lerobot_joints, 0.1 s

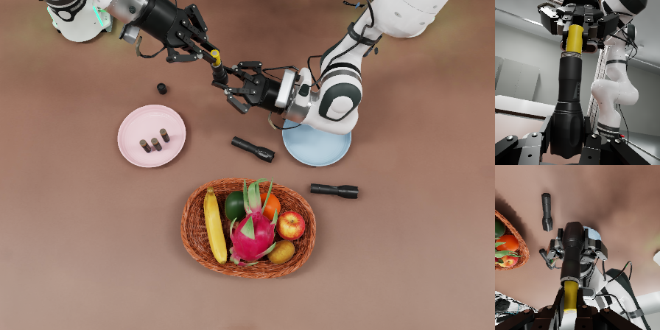R joints 83 -18 -33 -140 37 160 128, 361 -57 354, 12 68 -72, -95 30 13, 18. L joints -22 37 -16 -120 -112 91 148, 348 -48 246, -23 -93 30, -94 29 19, 38. Camera 856 33 1050, -33 -2 -94, 0 100 -2
{"right_j1.pos": 82.5, "right_j2.pos": -18.2, "right_j3.pos": -32.6, "right_j4.pos": -140.1, "right_j5.pos": 36.8, "right_j6.pos": 160.5, "right_j7.pos": 128.0, "right_grip.pos": 20, "left_j1.pos": -21.9, "left_j2.pos": 36.8, "left_j3.pos": -15.8, "left_j4.pos": -120.5, "left_j5.pos": -111.9, "left_j6.pos": 90.8, "left_j7.pos": 147.7, "left_grip.pos": 42}

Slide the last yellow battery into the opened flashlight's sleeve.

{"right_j1.pos": 83.2, "right_j2.pos": -17.9, "right_j3.pos": -34.1, "right_j4.pos": -139.2, "right_j5.pos": 38.9, "right_j6.pos": 158.5, "right_j7.pos": 126.8, "right_grip.pos": 0, "left_j1.pos": -21.8, "left_j2.pos": 36.9, "left_j3.pos": -15.8, "left_j4.pos": -120.6, "left_j5.pos": -112.0, "left_j6.pos": 90.9, "left_j7.pos": 147.5, "left_grip.pos": 0}
